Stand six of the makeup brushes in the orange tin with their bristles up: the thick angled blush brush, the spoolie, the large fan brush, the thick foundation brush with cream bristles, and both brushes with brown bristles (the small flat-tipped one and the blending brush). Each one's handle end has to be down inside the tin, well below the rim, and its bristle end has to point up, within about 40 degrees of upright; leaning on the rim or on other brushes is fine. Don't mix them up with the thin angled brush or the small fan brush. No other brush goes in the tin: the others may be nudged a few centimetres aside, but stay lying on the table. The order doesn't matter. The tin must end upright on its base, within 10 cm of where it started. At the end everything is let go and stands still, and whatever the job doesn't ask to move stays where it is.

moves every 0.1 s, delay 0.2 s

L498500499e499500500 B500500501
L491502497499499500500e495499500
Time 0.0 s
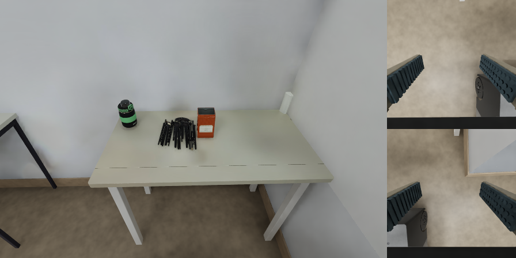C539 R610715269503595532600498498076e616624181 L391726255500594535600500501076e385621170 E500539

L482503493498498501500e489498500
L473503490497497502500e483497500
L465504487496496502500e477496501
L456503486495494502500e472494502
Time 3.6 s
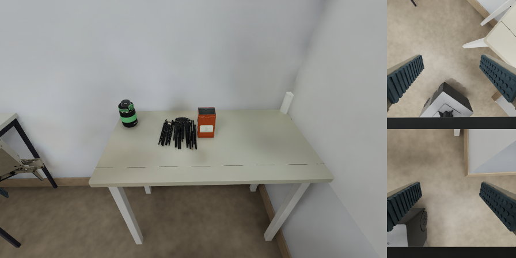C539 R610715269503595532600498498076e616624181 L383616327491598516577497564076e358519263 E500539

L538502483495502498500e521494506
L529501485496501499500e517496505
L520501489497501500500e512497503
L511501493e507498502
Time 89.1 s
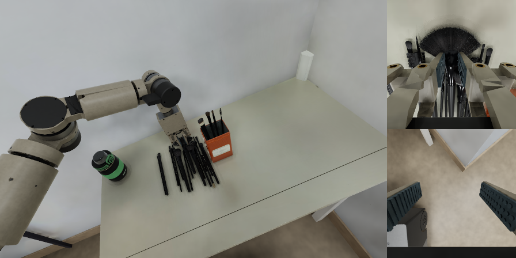C549 R613714223514595529592498461076e586623139 L453650357500600500595500533018e409552315 E525553

L500486500
L500486500
L500486500
L500486500
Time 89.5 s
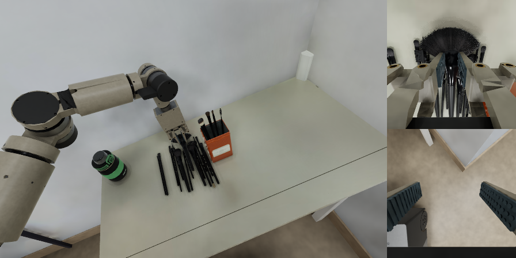C549 R613714223514595529592498461076e586623139 L453645357500600500595500533018e408549315 E525553

L500489500
L500495500
L500499500
hold
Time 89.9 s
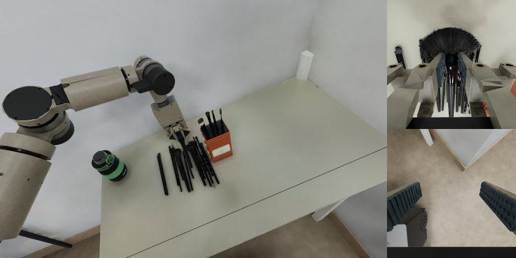C549 R613714223514595529592498461076e586623139 L453640357500600500595500533018e408546315 E525553

hold
L500500498500500502490e504501499
L497499494501501505490e507499498
L494497490502503510490e509496497
L491492489505504515490e514495495
L490487489509504517490e515493494
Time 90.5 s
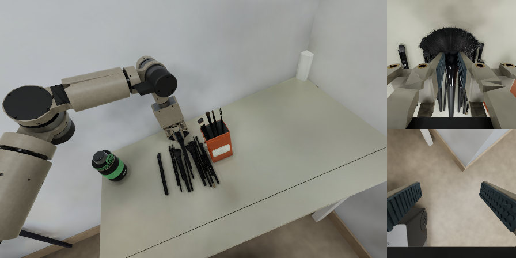C549 R613714223514595529592498461076e586623139 L452639355495600501595505532018e409545314 E525553

L490480492513505519490e517491493
L493473497517506519490e521491491
L499465502522507518490e522490489
L507456506527508515490e523490488
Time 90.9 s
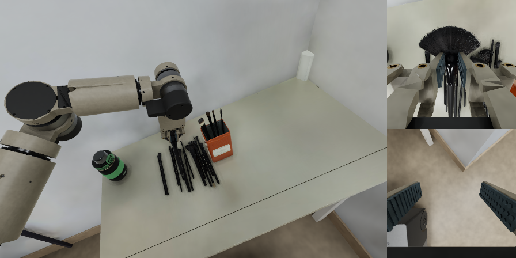C548 R614713223514595529592498462076e588622140 L448631352469593518592525528018e417541312 E525553

L518449508531509511490e523490487
L528444506533511506490e523490485
L537441500533513501490e521490485
L543441493532514496490e520491485
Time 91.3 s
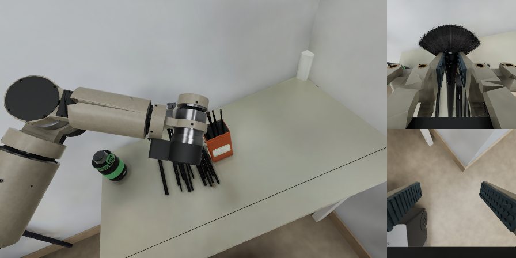C548 R614713223514595529592498462076e588622140 L453611355457569558590530530018e427537306 E525553

L545444486529515492490e518493485
L544449480526515490490e516494486
L540457477521514489490e515495487
L533466477516513490490e511496489
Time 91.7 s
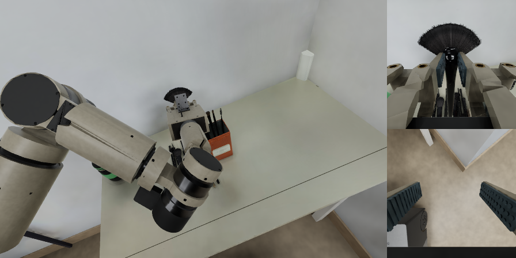C549 R614713223514595529592498462076e588622140 L470587351477536590597510521018e434533300 E525553

L523475481511510492490e508497492
L513485488506506495490e505498495
L506493495503502498490e503500498
L502498499
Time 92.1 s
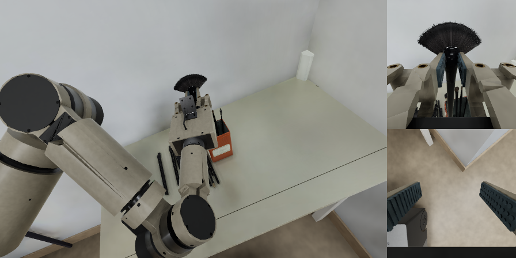C549 R614713223514595529592498462076e588622140 L482574342496518598600494505018e438532296 E525553

hold
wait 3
L504502503
L508505507
L509507508
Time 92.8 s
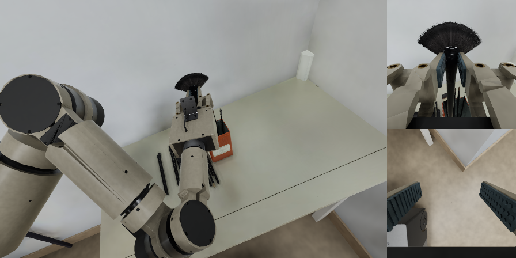C549 R614713223514595529592498462076e588622140 L483573342497517599600493504018e439532296 E525553

L508507507
L508506507
L507505506e501511502
L505507504e501513502
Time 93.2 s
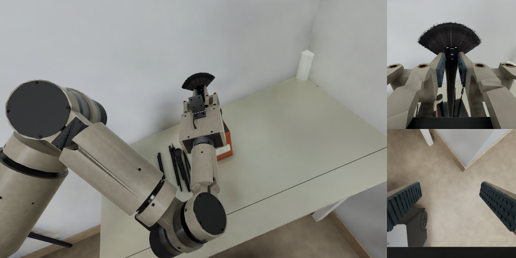C549 R614713223514595529592498462076e588622140 L487576345497517599600493504018e440534295 E525553

L504511504
L502513502
L501514499
L501514499
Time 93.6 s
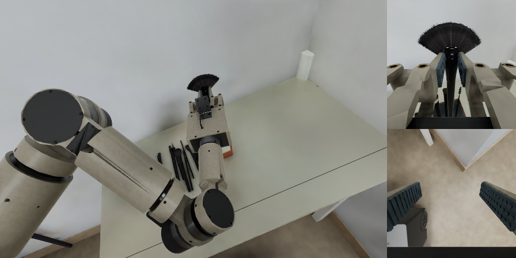C548 R614713223514595529592498462076e588622140 L489580347497516599600493504018e441538296 E525553

L500513499
L500513499e500516502
L501514499e500518502
L500515499
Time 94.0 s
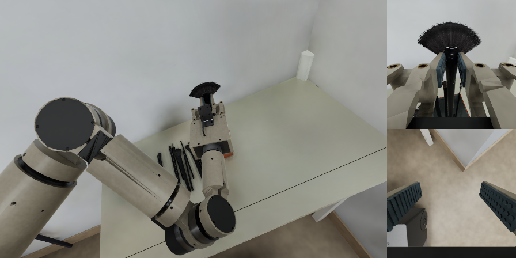C548 R614713223514595529592498462076e588622140 L489586347498516599600493504018e442543295 E525553

L500513499
L500513500
L500514500
L501514499e499518500
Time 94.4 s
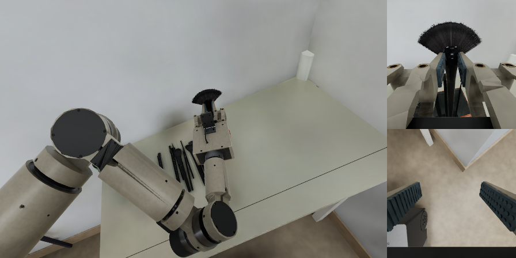C548 R614713223514595529592498462076e588622140 L489592347497516599600493504018e443549296 E525553

L501514499e498519501
L499515499
L500514499
L501514499
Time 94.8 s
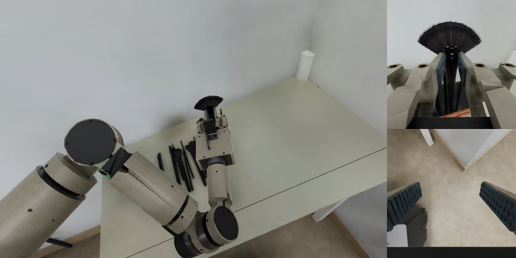C548 R614713223514595529592498462076e588622140 L490598346497516599600493504018e443555295 E525553

L500513499
L500513499e497517500
L500513499e497519499
L499515499
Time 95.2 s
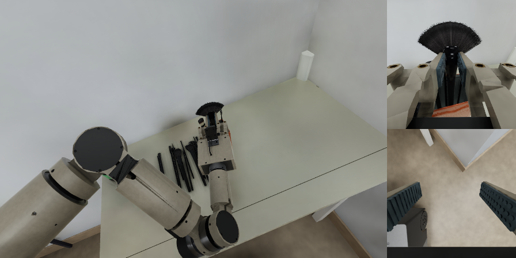C548 R614713223514595529592498462076e588622140 L490604346498516599600493504018e443559294 E525553

L500514500
L501514499
L501510499
L500507499e496513499
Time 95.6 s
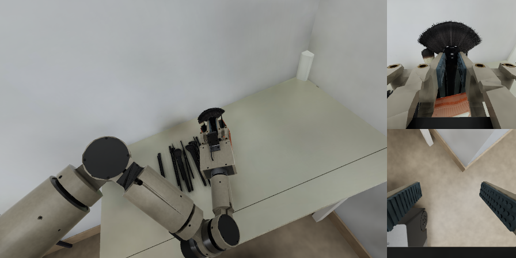C548 R614713223514595529592498462076e588622140 L490610346497516599600493504018e443565294 E525553

L500507499e495514500
L499506500
hold
L500500500500500500514
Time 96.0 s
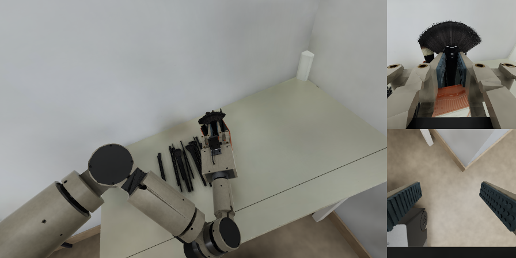C548 R614713223514595529592498462076e588622140 L490613346498516599600493504018e442569293 E525553

L500500500500500500511
L500500500500500500509
hold
hold
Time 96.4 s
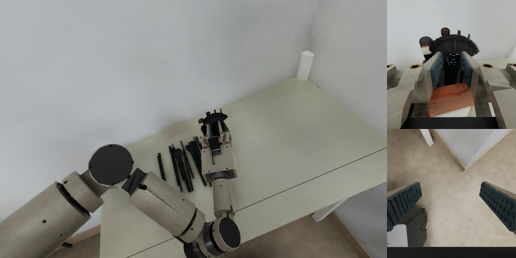C548 R614713223514595529592498462076e588622140 L490613346497516599600493504027e442570293 E525553

hold
L500498494
L500496489
L501496488
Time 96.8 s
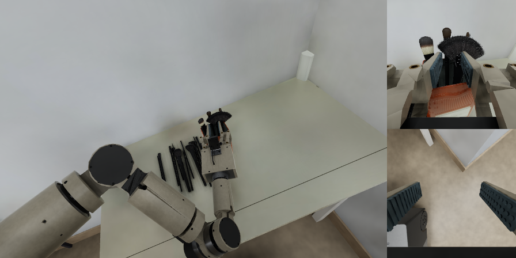C548 R614713223514595529592498462076e588622140 L490613345497516599600493504027e442570293 E525553

L498494489499500500500e497504501
L495492490498500499500e494503504
L493492493497500499500
L493490495497500499500
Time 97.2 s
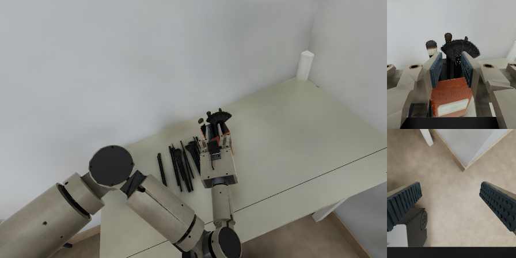C548 R614713223514595529592498462076e588622140 L489611340497517598600493504027e442570293 E525553

L493490495
L493490495498500499500
L492490495497500499500
L492490495497500500500
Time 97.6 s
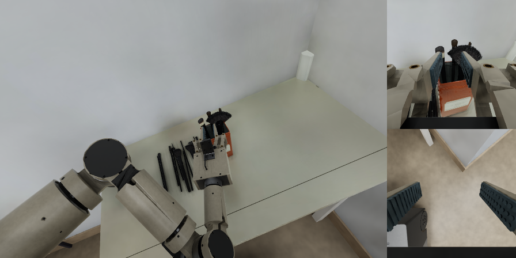C548 R614713223514595529592498462076e588622140 L486607338498521598600492504027e440568295 E525553

L493490495497500499500
L493491496
L493491496498500499500
L492490495497500499500
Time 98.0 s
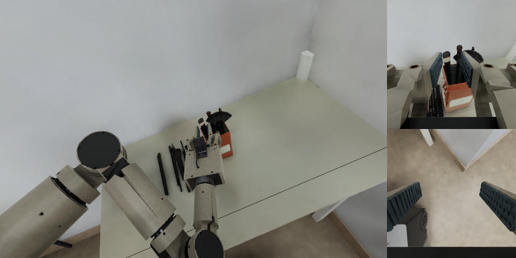C548 R614713223514595529592498462076e588622140 L482602336498525597599491505027e437566298 E525553

L492490495
L493490495498500500500
L493490495497500499500
L492490495497500499500
